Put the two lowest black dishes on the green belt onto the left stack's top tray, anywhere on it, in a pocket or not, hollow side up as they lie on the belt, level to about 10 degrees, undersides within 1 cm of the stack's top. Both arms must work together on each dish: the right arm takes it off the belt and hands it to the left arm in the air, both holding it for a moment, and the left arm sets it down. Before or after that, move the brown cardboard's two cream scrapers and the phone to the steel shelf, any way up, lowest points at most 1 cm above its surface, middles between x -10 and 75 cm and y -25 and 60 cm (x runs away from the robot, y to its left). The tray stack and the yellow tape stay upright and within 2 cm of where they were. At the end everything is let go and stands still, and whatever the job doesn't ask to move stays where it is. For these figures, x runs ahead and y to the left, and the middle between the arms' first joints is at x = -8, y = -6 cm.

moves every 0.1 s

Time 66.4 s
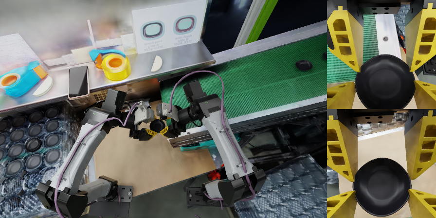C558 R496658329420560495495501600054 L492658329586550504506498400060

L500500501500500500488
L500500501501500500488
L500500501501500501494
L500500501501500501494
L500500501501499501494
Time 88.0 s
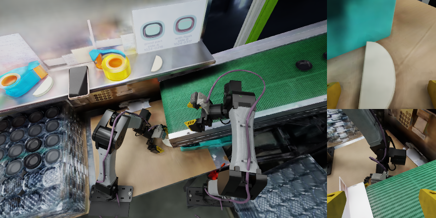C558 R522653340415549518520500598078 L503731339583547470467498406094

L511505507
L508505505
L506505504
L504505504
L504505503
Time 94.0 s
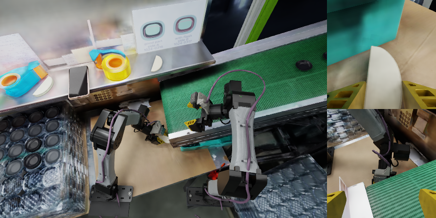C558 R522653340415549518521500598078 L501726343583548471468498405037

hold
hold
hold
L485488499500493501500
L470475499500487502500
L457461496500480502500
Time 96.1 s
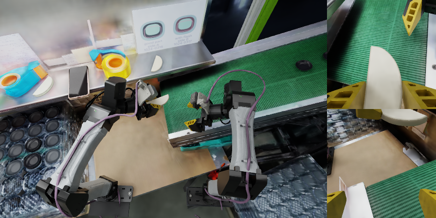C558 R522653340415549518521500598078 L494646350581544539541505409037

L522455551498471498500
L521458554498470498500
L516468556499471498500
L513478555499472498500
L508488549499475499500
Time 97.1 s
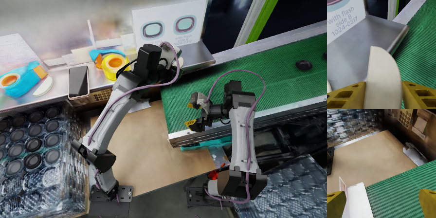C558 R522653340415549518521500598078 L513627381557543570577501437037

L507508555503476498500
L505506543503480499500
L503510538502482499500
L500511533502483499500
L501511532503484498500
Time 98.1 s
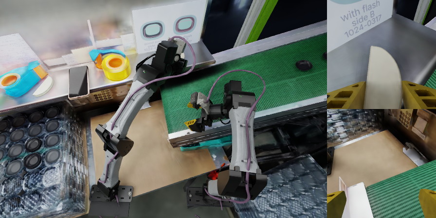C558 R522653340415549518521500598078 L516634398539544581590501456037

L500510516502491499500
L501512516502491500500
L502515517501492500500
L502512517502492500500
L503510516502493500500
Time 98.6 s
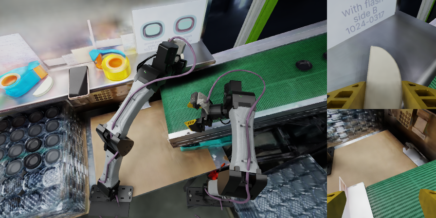C558 R522653340415549518521500598078 L516636399538545581591500458037

L502509515503493500500
L502507514503493500500
L502505514503493500500
L501502513504493499500
L502501512504494499500
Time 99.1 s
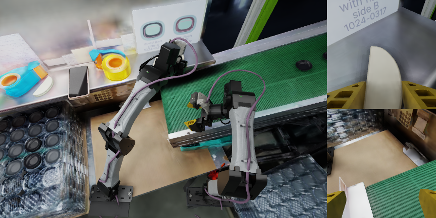C558 R522653340415549518521500598078 L517639400535546582592501460037

L500499508503496499500
L499500506502497499500
L499502503
L500503502
L500503500
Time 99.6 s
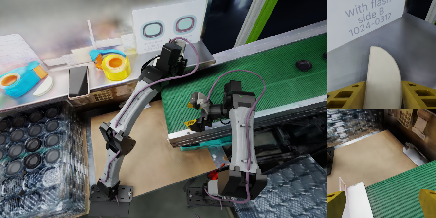C558 R522653340415549518521500598078 L517638402532543584593501464037

hold
hold
L500501499499501501514
L500500499500501501513
L500500499500501501509
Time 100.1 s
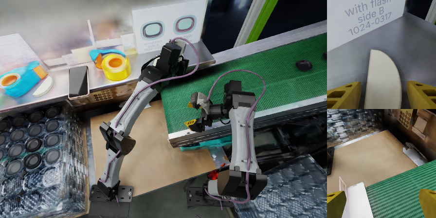C558 R522653340415549518521500598078 L517639403532543584593501464049

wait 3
L497492492500500500500
L494483485
L489479472
L485474463
L482471459
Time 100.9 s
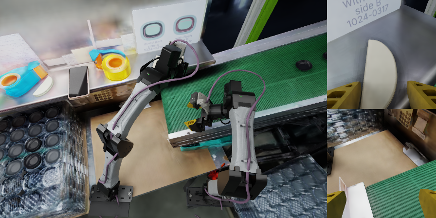C558 R522653340415549518521500598078 L515638397533546583593502462049

L482468463503498498500
L484473470503497498500
L487483476502497498500
L489490480
L490490483
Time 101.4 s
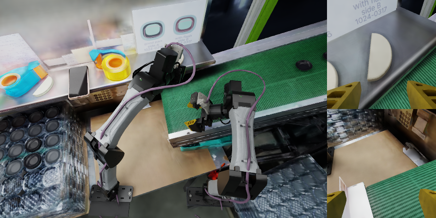C558 R522653340415549518521500598078 L512633388532545583593502462049

L491485485502498498500
L490482485503498497500
L490482485503498497500
L489483484502498497500
L491483487503498497500
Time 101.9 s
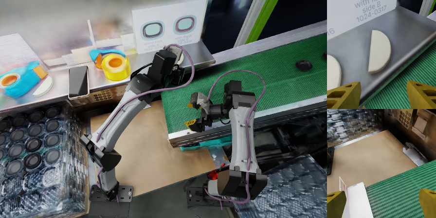C558 R522653340415549518521500598078 L511632384533545583593502462049

L492485489502498498500
L493488491502498498500
L493488493502498498500
L493489493502498498500
L493489493502498498500
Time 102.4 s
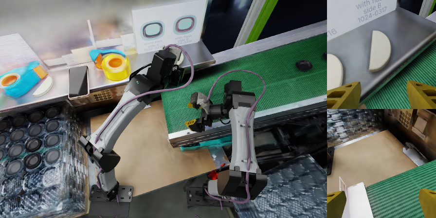C558 R522653340415549518521500598078 L510631383532544584593502463049

L494489494502498498500
L496491496
L498496498
hold
L501502501
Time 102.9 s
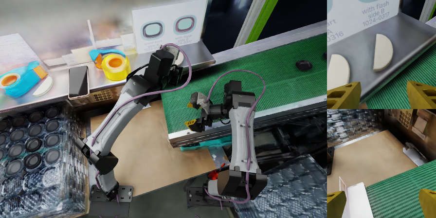C558 R522653340415549518521500598078 L509628382532542585594501465049

L501502501
hold
L501502501
L501502501
hold
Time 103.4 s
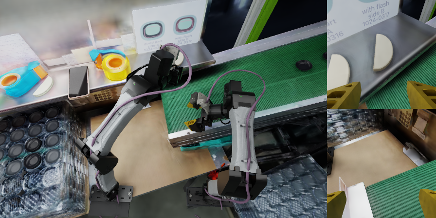C558 R522653340415549518521500598078 L509628382532542585594501465049

hold
hold
hold
hold
hold
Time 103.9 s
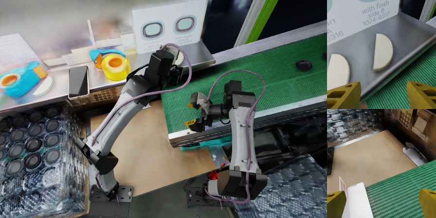C558 R522653340415549518521500598078 L509628382531542585594501465049

done
